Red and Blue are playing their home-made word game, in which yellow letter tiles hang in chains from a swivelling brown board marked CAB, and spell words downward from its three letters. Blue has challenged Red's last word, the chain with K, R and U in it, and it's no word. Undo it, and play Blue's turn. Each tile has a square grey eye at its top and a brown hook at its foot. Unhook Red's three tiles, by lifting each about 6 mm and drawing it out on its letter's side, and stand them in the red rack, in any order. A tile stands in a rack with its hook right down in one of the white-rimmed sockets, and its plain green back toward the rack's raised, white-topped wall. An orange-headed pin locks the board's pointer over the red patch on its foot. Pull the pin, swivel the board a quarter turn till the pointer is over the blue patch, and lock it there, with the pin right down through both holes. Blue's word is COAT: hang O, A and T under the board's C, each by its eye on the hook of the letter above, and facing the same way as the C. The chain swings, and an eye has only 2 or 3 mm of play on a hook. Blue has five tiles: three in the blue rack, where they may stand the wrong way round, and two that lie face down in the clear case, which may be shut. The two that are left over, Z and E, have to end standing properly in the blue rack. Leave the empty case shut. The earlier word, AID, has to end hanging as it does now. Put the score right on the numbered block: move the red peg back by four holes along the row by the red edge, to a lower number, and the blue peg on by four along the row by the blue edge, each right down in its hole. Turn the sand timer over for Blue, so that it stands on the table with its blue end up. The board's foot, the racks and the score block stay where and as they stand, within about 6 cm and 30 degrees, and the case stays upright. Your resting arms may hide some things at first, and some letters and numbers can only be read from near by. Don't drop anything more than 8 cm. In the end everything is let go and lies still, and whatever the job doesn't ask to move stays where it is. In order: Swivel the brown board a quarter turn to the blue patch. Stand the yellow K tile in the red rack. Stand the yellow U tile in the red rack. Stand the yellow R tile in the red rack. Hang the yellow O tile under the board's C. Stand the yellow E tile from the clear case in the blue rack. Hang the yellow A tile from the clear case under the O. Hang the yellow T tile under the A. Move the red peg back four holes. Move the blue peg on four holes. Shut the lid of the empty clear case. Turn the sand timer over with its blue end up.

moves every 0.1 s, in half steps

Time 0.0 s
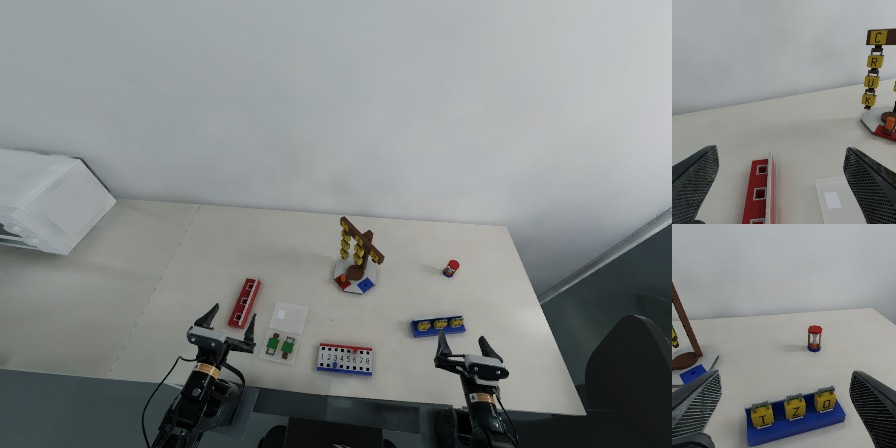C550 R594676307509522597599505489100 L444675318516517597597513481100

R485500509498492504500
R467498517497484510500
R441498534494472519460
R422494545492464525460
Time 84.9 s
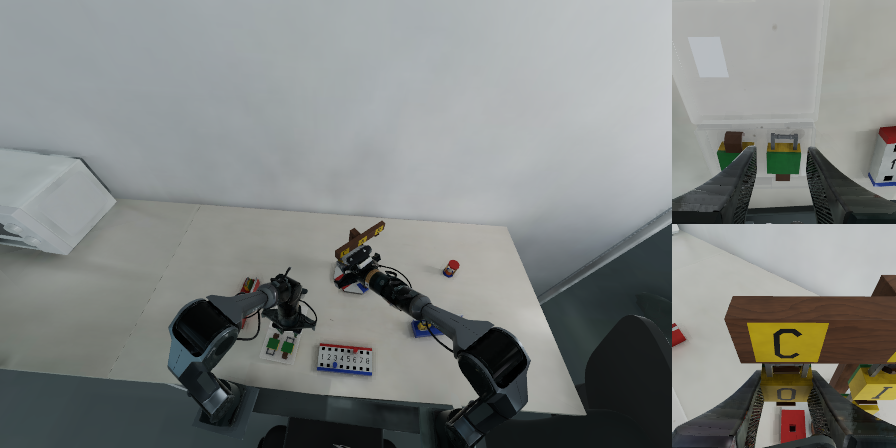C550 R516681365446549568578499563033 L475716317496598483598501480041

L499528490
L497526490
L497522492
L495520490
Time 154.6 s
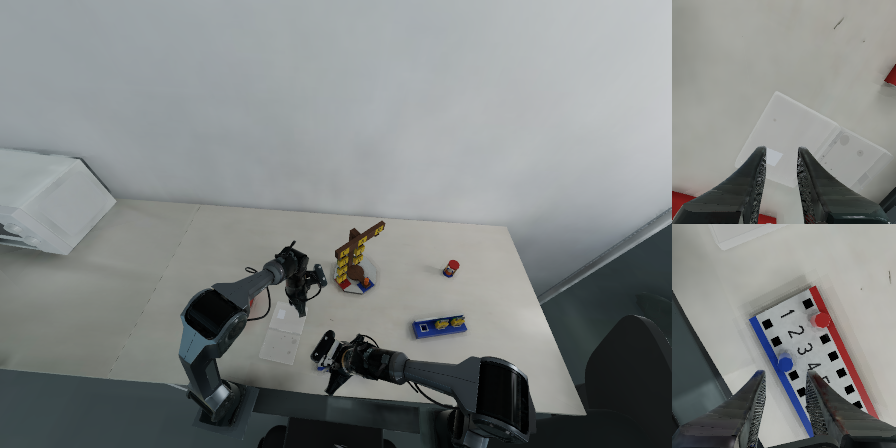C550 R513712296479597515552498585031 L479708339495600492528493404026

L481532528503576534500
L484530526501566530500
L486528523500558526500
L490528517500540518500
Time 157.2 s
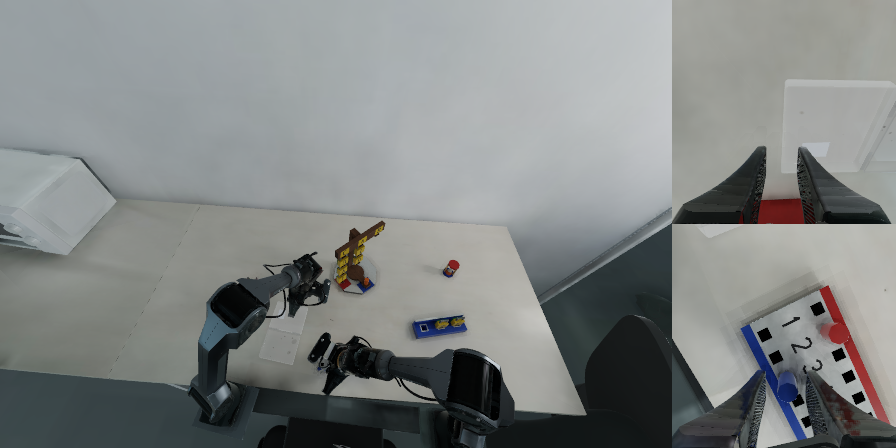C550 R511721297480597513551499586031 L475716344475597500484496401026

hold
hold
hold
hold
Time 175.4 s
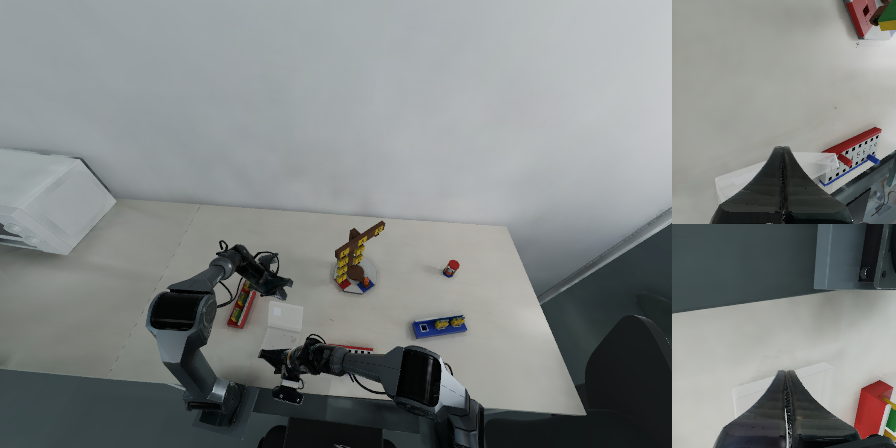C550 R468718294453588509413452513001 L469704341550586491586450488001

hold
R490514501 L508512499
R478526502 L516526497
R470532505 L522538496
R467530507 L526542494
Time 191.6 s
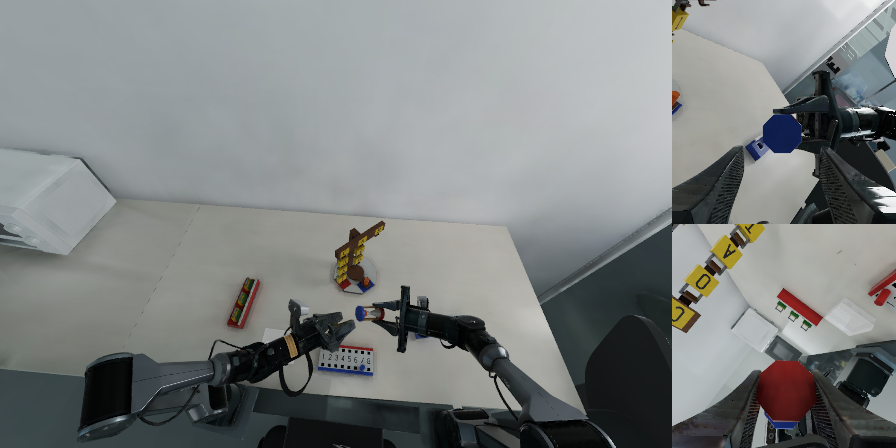C550 R537676320413537533495559420037 L517668311586517549545429445060

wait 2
R498500498496502502490 L500500500498502498500
R496498496494504505490 L498498502496502498500
R497498494492504505490 L498494500492504497500
R498498496492504503490 L500492500490506497500
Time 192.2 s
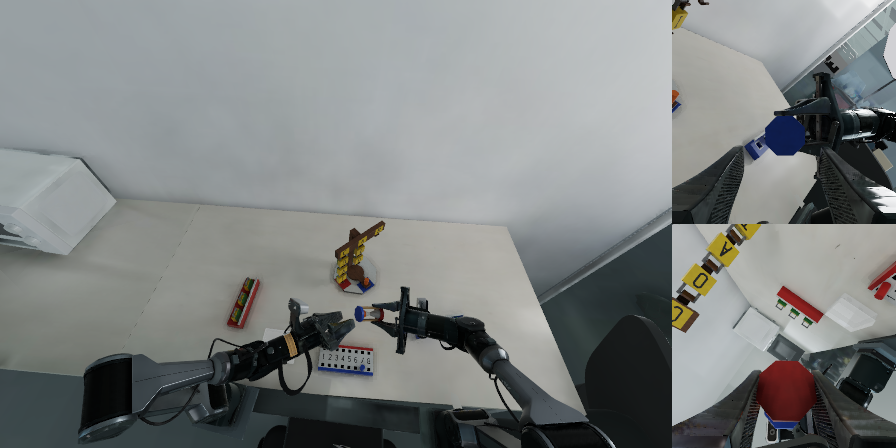C550 R536676319413536533493557418037 L517668312586517547544428446060

R500498498494504503490 L500492498490506499500
L500492498492504499500
L500494498
R502502504 L498494500
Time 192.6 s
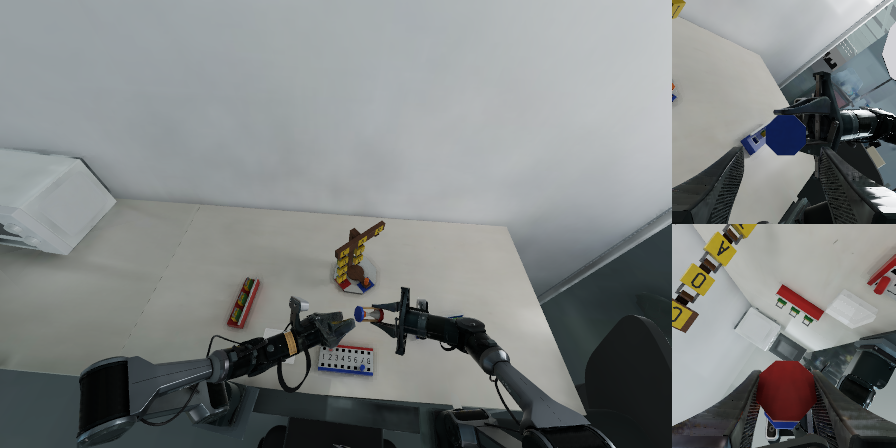C550 R536676318413536532492555417037 L518668312587518545542426448060

R502502504 L498494500
R502502504 L498494500
L500496500
L500496500
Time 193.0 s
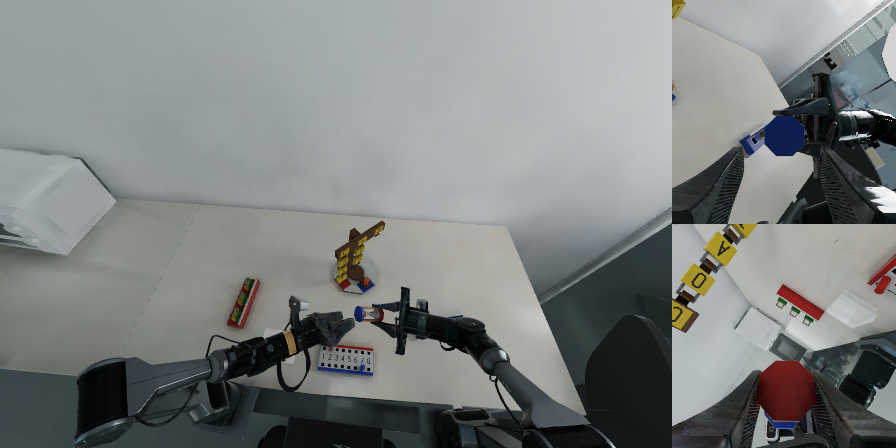C550 R536675318413536533492555417037 L517667312588518545542425449060

hold
hold
hold
hold
L513502505500502500500
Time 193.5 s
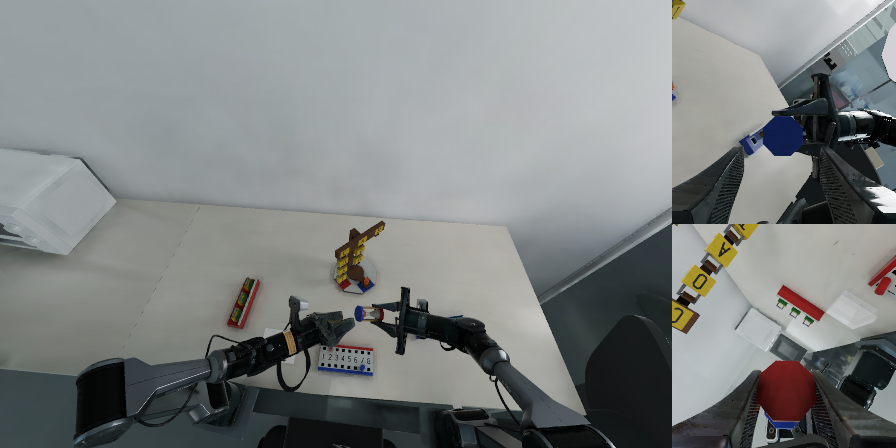C550 R536676319413536533492555417037 L517667312588518545542425449060

L527504512498504500500
L531508511
L529508509
L525508508
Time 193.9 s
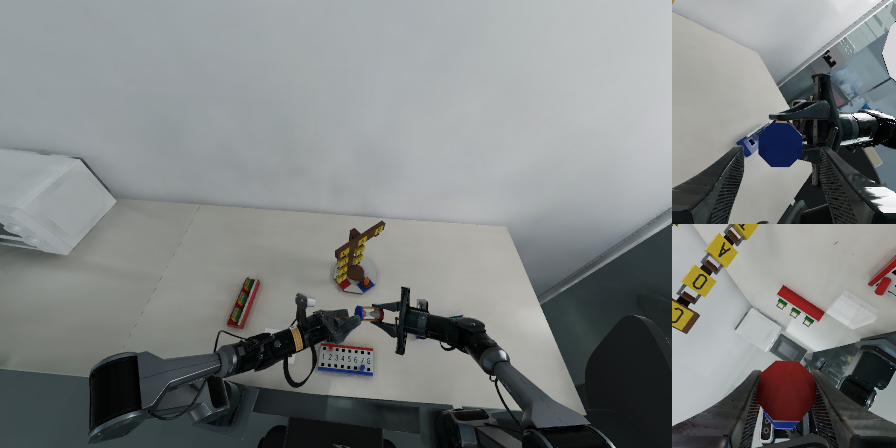C550 R536676319413536533492555417037 L521667314588519543541425449060

L523506508
L521506510
L523506510
L523506510
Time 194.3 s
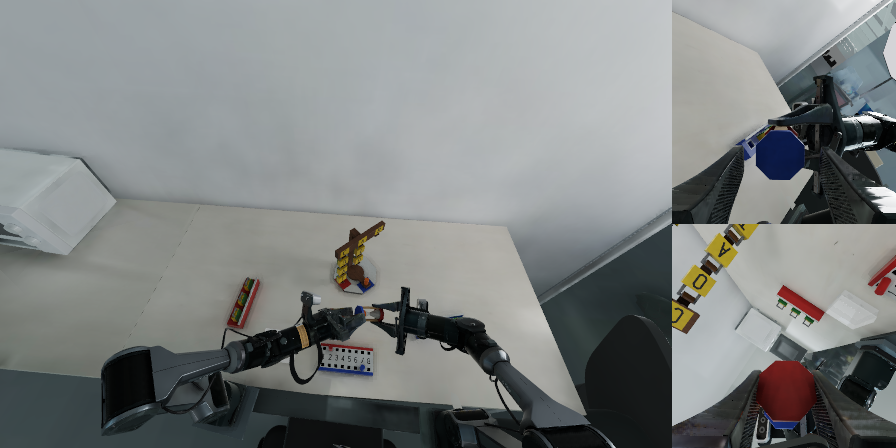C550 R536676319413536533492555417037 L525668315588519543541425449060

L523506510
L516506504
L510504503
L506504499
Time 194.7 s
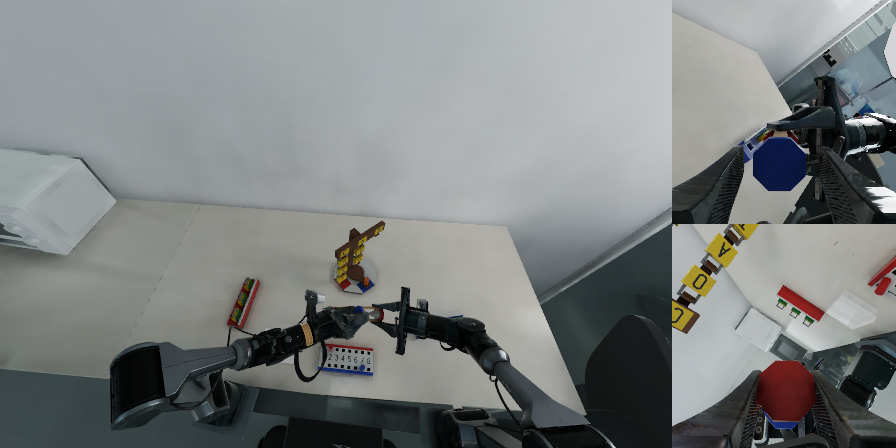C550 R536676319413536533492555417037 L527668316588519543541425449060

L504504500
L504504500
L504504500
hold
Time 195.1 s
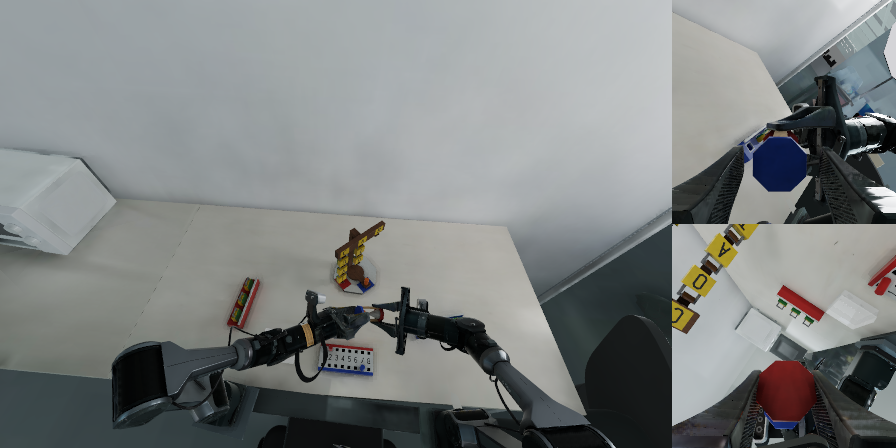C550 R536676319413536533492555417037 L527669316588519543541425448060

hold
hold
hold
hold
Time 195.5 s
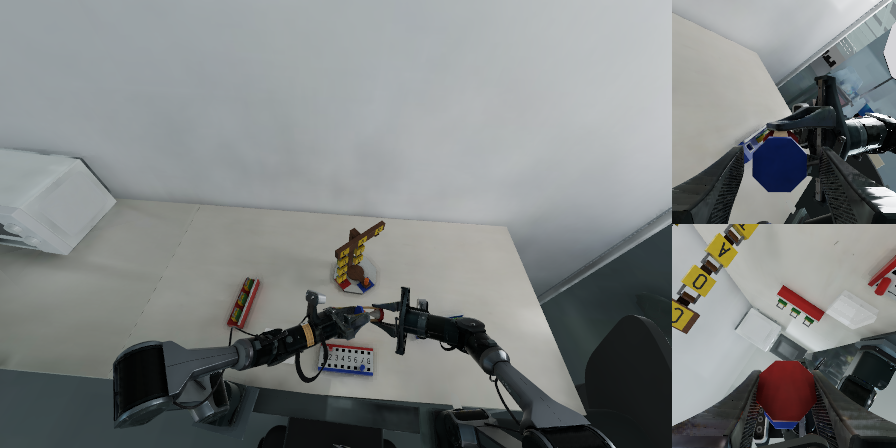C550 R536676319413536533492555417037 L527669316588519543541425448060

L500500500500502500468
L500500500500502500468
L500500500500500498481
L500500500500500498492
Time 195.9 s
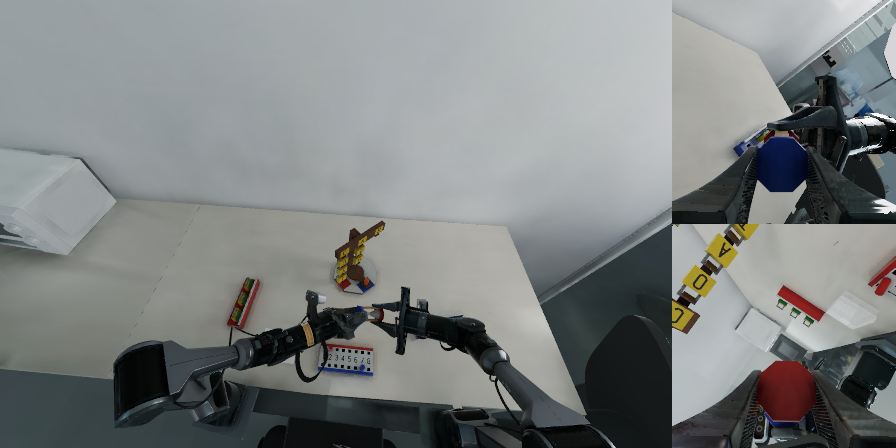C550 R536676319413536533492556417037 L527669316588519543541425449038

L500498500500500500492
L500498500500502500492
R498500498500500500525
R500500498500500500525
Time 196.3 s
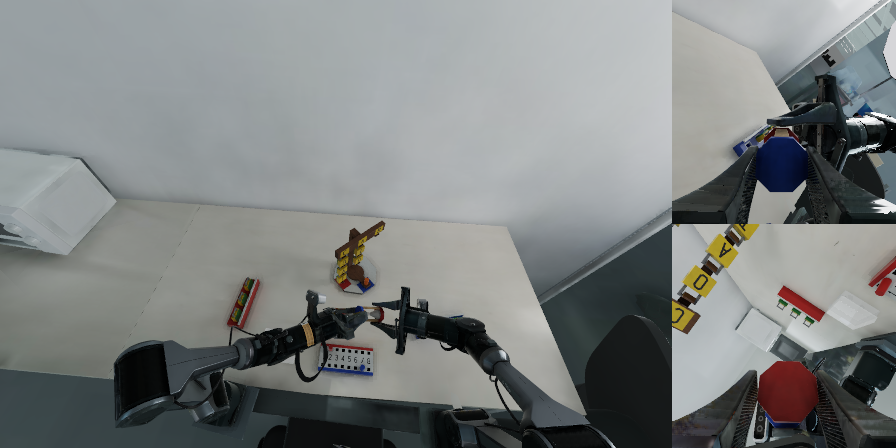C550 R536676319413536533491556417051 L527669316589519543541425448038

R500500500500500500517
hold
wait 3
R510496497
R520494494
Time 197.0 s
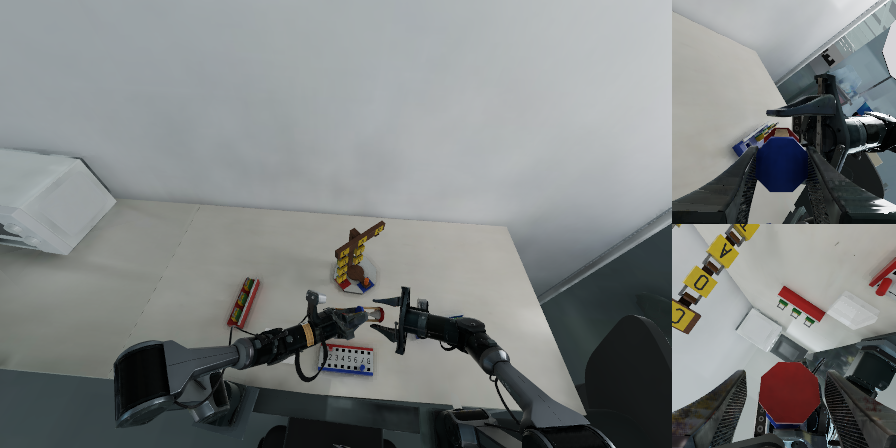C550 R536676319413536534491555417061 L527669316589519542541425448038

R531488487
R536482479
R541482484509500487500 L501510508503496510490
R543482492518502474500 L503520516504494520490
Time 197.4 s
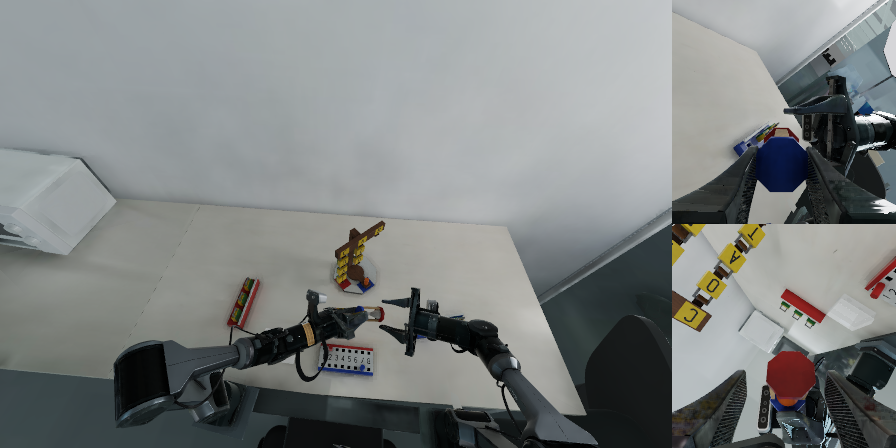C550 R542673317414538535492558419061 L527669317588520543542426448038

R553480511532508457500 L506544524508496541490
R563476528543516446500 L509566529508496560490
R572474541551524441500 L510582523505504574490
R577472549555530441500 L509590515499510580490
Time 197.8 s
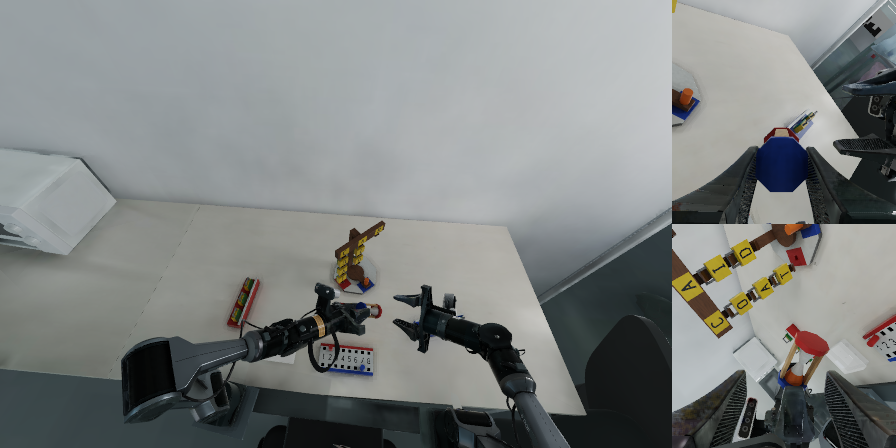C550 R552670321430549551504575434061 L529677322578544545563444445038

R575476551555530443500 L503586512498516583490
R573478553553530445500 L496584516498520583490
R565482546548526451500 L486576527498526583490
R558490537540520458500 L481572536498528583490
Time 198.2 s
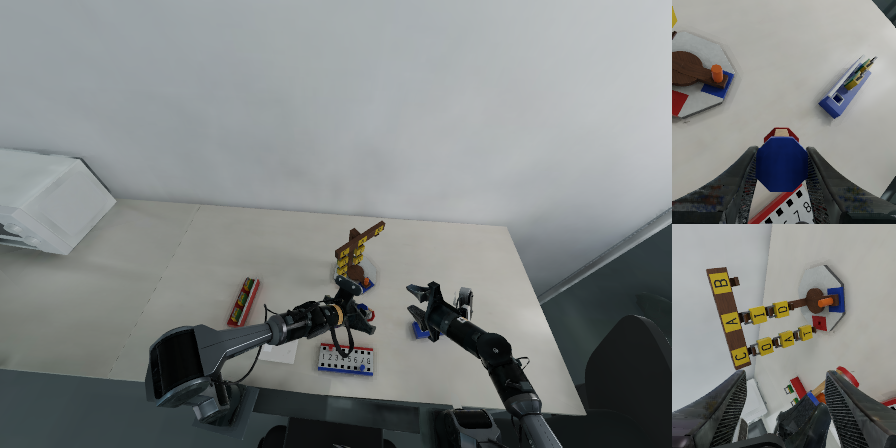C550 R562668328452549573518587453061 L530688326556574537574475437038

R542494524529514467500 L479568536493532575490
R530494517522510476500 L479568534491536571490
R517492508515506485500 L480576522487538557490
R513492505509502489500 L485580509486534543490
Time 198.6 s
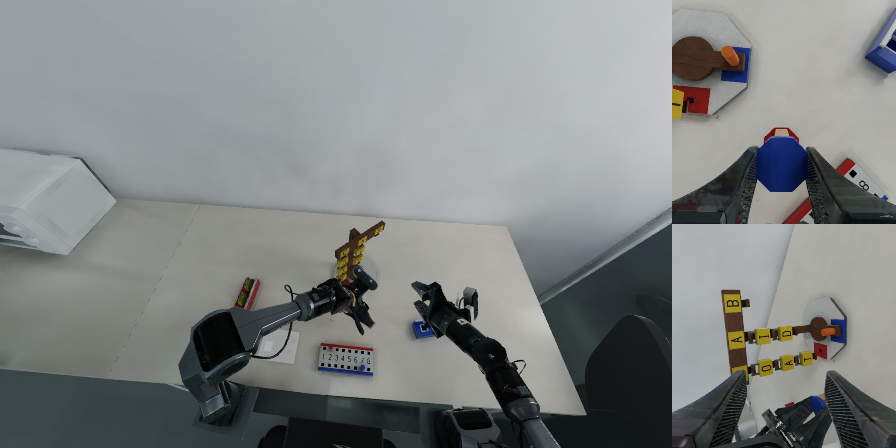C550 R566668331461547579525588460061 L527698332532591526565498424038

R508492503507500493500 L490572499486522525490
R506492501506500495500 L493556493491512513490
R504494502506500495500 L495534492494504505490
R506494501 L497518492
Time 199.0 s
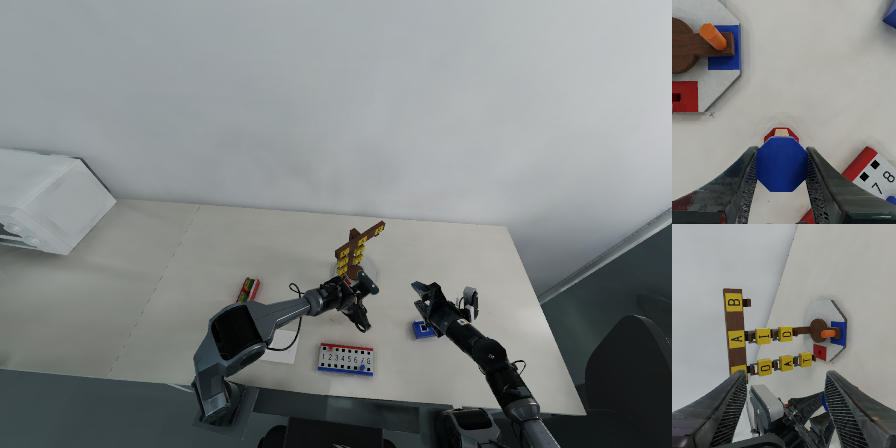C550 R566667331461546580528588462061 L526705333527594520559501419038

R506494501 L497512492
R504494502 L497512492
R504496502 L497512492
L497512492
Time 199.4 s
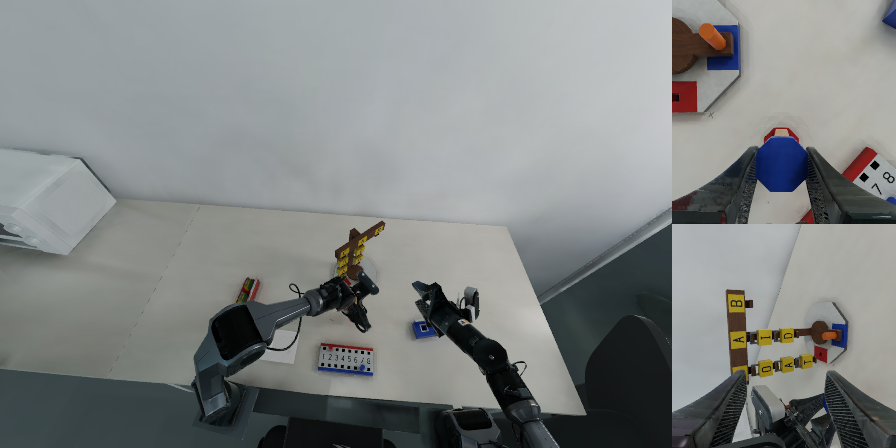C550 R566667331462546580528589463061 L526705332527594520559500419038

L497510492
L497506494
L500504498
hold
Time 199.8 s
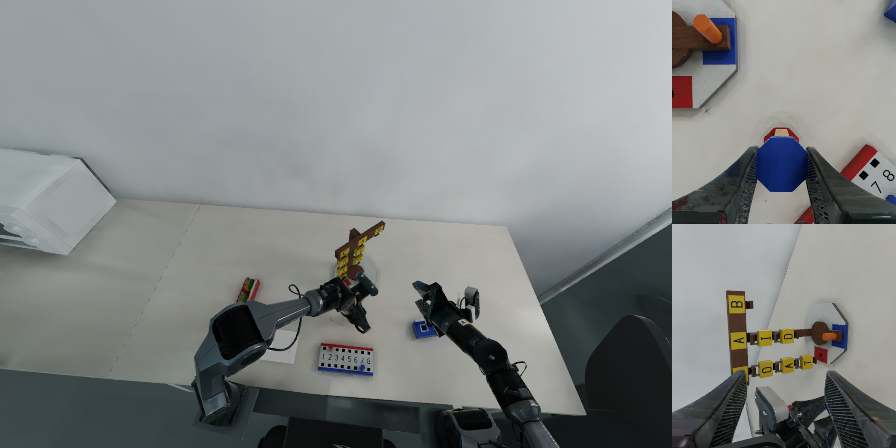C550 R566667331462545581528589463061 L526706332526595519560499420038

hold
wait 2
L500514498
L500528498
L500534498500502498490
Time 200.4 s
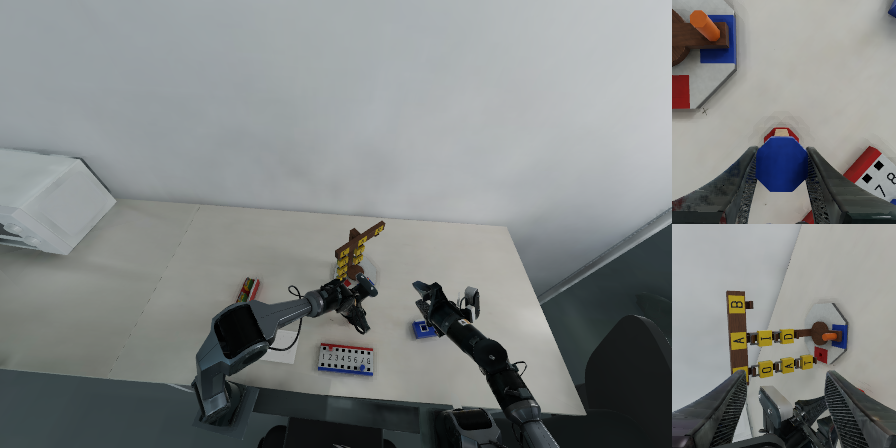C550 R566667331462545581528589463061 L526709332527594519560499420038

L500530498
L502522498
L502518498
L502510498
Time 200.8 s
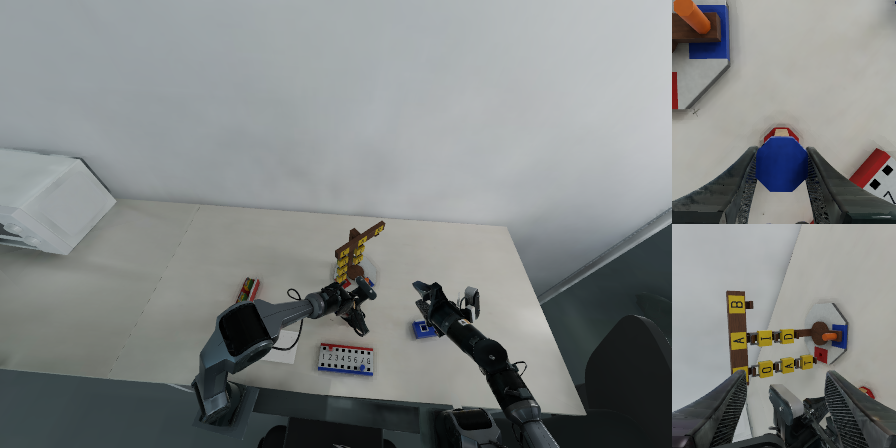C550 R566667331462545581528589463061 L526712332528594519559499419038

L502506498
L500504498
L500504498
L500504498498500502525
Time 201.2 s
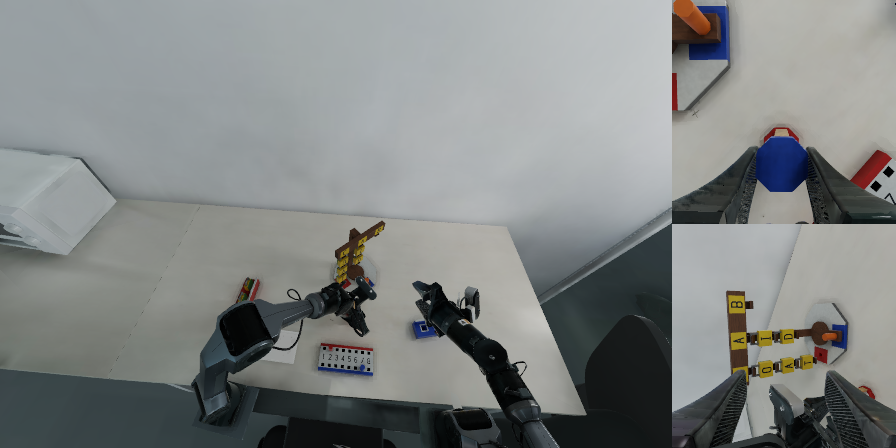C550 R566667331462545581528589463061 L526713332528594519559499419041

L500504496498500502525
L500502498498500500516
hold
hold
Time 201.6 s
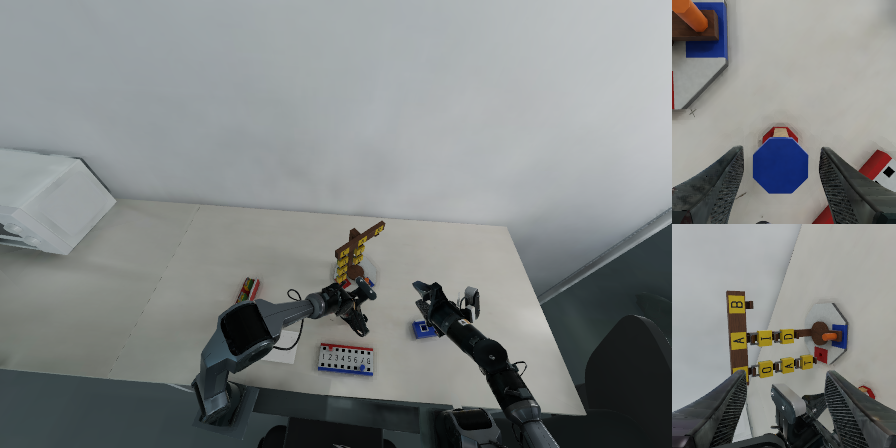C550 R566667331462545581528589463061 L526713331528594518559498419061

hold
hold
L494474497
L487452495
L483424492
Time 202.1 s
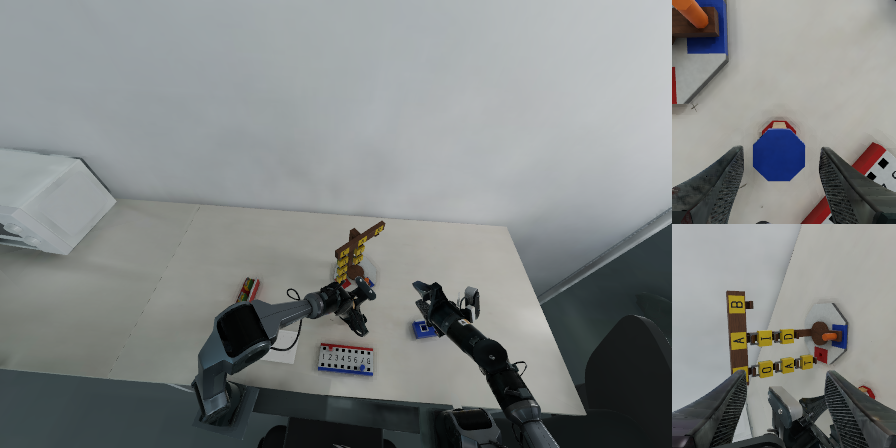C550 R566667331462545581528589463061 L525710330527595517559498419061

L481408492
L481398494
L481396494
L484416497
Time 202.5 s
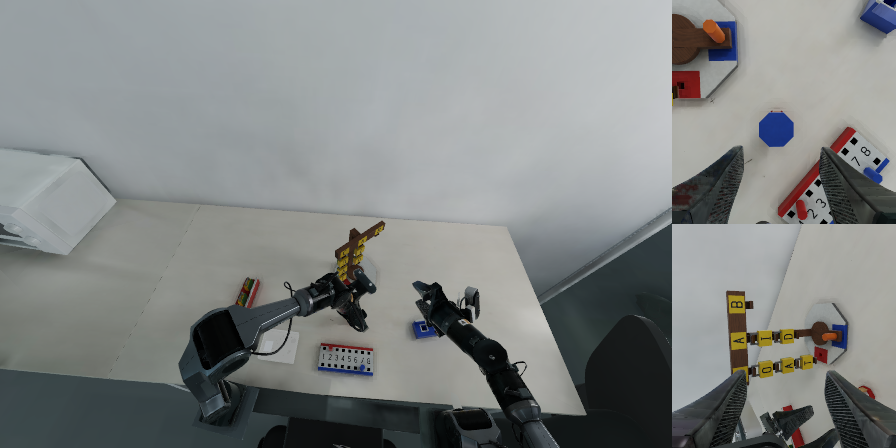C550 R566667331462545581528589463061 L523695328528594517558497419061

L486436499
L488464503
L490480505
L495488507
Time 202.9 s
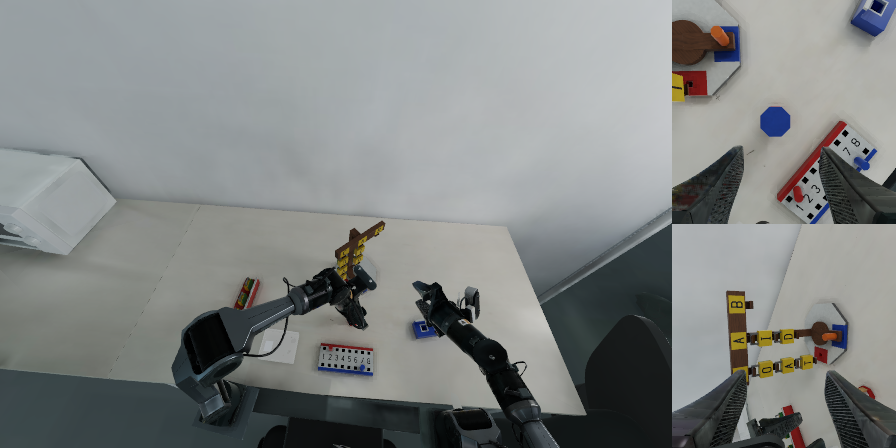C550 R566667331462545581528589463061 L522690328528595516558497418061

L495490509
L497492506
L498494504
hold
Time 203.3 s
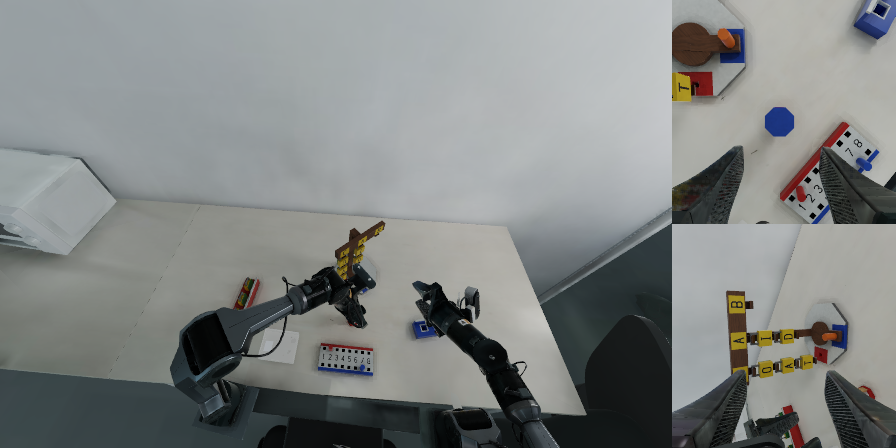C550 R566667331462545581528589463061 L522689328528594518559498419061

hold
hold
hold
hold
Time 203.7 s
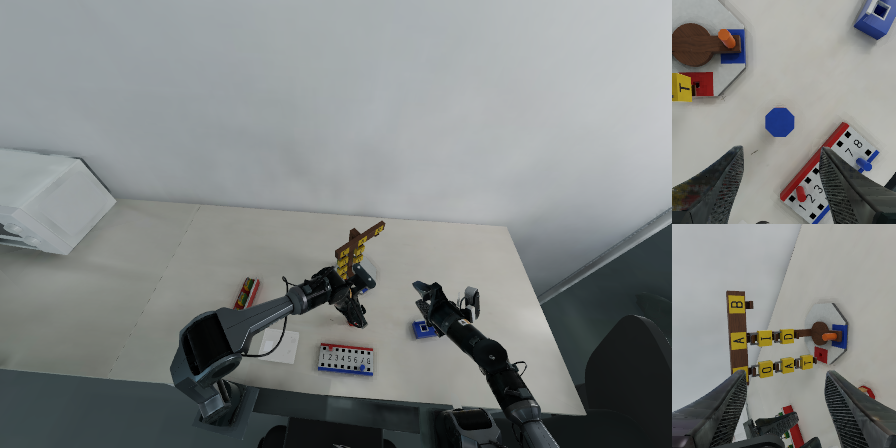C550 R566667331462545581528589463061 L522689328528594518559498419061

hold
hold
hold
hold
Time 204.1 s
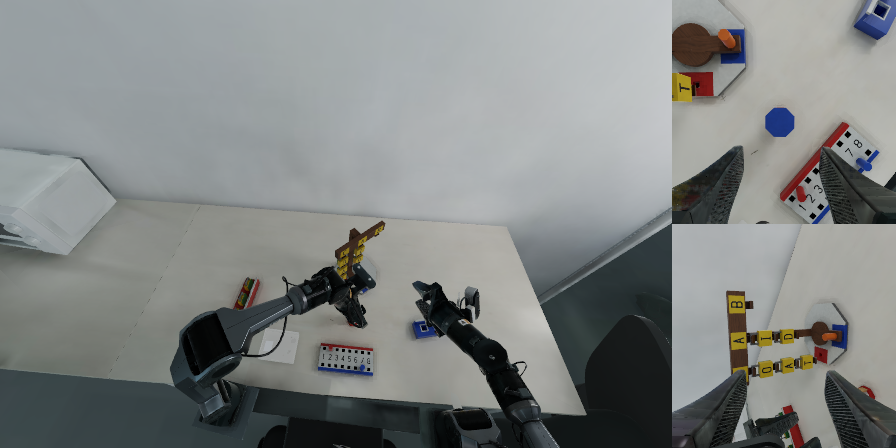C550 R566667331462545581528589463061 L522689328528594518559498419061

hold
hold
hold
hold
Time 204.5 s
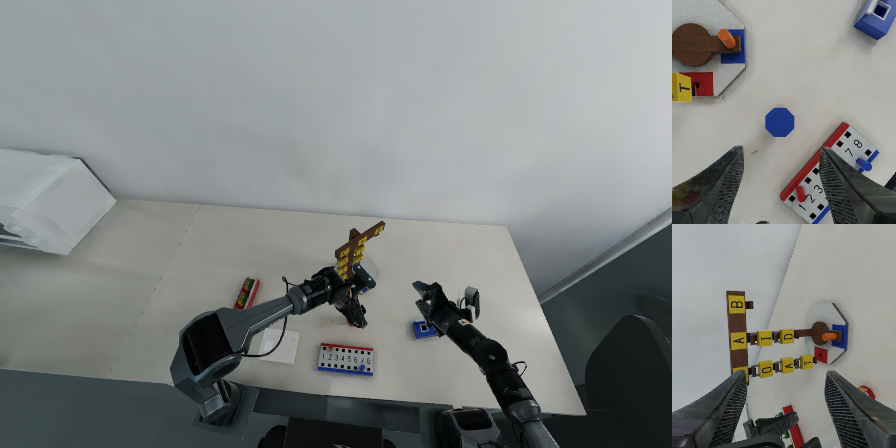C550 R566667331462545581528589463061 L522689328528594518559498419061

done
